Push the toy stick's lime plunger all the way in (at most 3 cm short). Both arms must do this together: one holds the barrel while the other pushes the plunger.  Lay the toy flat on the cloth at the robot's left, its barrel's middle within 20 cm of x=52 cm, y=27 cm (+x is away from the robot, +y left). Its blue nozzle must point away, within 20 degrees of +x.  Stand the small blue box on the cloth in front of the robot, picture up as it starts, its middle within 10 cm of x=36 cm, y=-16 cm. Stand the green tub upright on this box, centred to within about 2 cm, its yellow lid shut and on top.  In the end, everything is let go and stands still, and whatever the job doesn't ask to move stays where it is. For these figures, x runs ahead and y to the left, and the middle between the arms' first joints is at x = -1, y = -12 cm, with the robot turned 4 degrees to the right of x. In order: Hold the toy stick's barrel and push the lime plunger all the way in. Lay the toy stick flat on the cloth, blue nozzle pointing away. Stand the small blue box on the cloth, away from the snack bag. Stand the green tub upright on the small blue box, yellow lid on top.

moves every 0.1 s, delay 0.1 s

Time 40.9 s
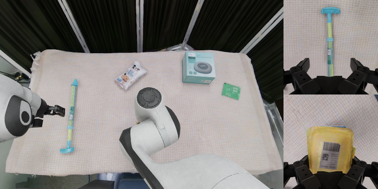C569 R505687288500600498438499421069e547555204 L402671293500600500400500494085e434552193

R498511493
R498510493
R498508493
R498506493
R498504493
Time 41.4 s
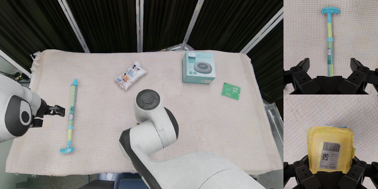C569 R505690288501600498438499422069e546556205 L402671293500600500400500494085e434552193

R498502493
R498501493
R499500494
R499499496
R500499496
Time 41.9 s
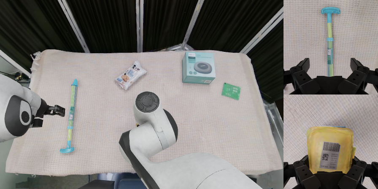C569 R504691287501600499438500422069e545556205 L402671293500600500400500494085e434552193

R500499496
R500499496
R500499496
R500499496
R500499496
R501499496
R501499497
R502499497
